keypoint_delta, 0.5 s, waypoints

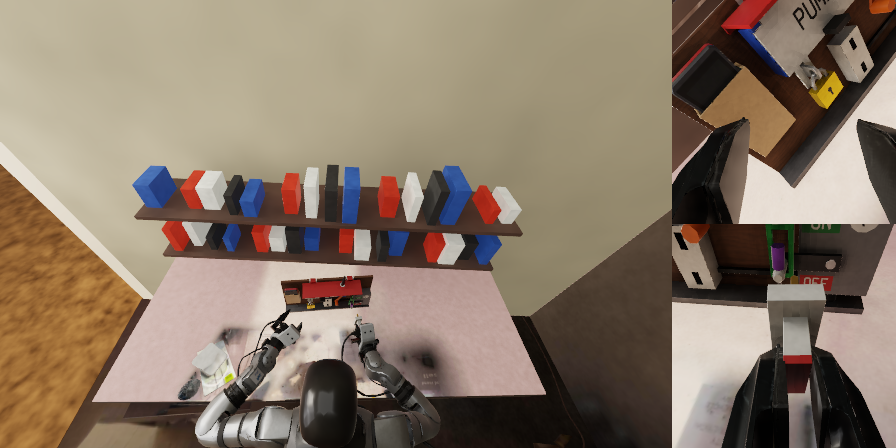R 117 965 396, -21 36 91, 98 2 22, 12. L -123 895 392, 41 21 89, 68 58 -45, 59. Camera 1021, 2 72 70, 100 -3 0

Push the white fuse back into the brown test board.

R462501499514495505491495499 L483495499515495491500505501
